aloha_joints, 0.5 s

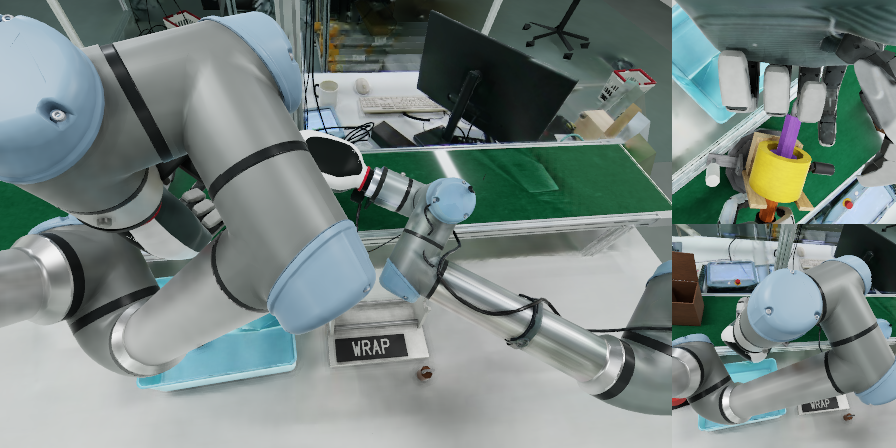R joints 47 -46 83 -164 -95 -118, 643 121 270, 7 71 -70, 56 55 62, 23, tips 27 93 188, 30 133 192, 32 113 125, 3 132 142, -23 143 118. L joints -33 -168 -112 148 91 -70, 506 225 430, 98 2 -19, -19 -10 -98, 40, tips -21 90 196, -24 144 201, -19 114 125, -3 124 104, 16 127 84. Camera 154 25 818, 56 -4 -83, 1 -100 6
[-0.577, -2.927, -1.947, 2.591, 1.588, -1.221, 0.40, -0.021, 0.090, 0.196, -0.024, 0.144, 0.201, -0.019, 0.114, 0.125, -0.003, 0.124, 0.104, 0.016, 0.127, 0.084, 0.818, -0.808, 1.447, -2.869, -1.666, -2.065, 0.24, 0.027, 0.093, 0.188, 0.030, 0.133, 0.192, 0.032, 0.113, 0.125, 0.003, 0.132, 0.142, -0.023, 0.143, 0.118]

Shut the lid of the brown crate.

[-0.700, -2.921, -1.806, 2.446, 1.573, -0.863, 0.49, -0.020, 0.091, 0.196, -0.024, 0.143, 0.201, -0.019, 0.114, 0.125, -0.003, 0.124, 0.104, 0.016, 0.127, 0.084, 0.818, -0.808, 1.447, -2.869, -1.666, -2.065, 0.00, 0.028, 0.093, 0.188, 0.029, 0.132, 0.192, 0.032, 0.113, 0.125, 0.003, 0.132, 0.142, -0.023, 0.143, 0.118]
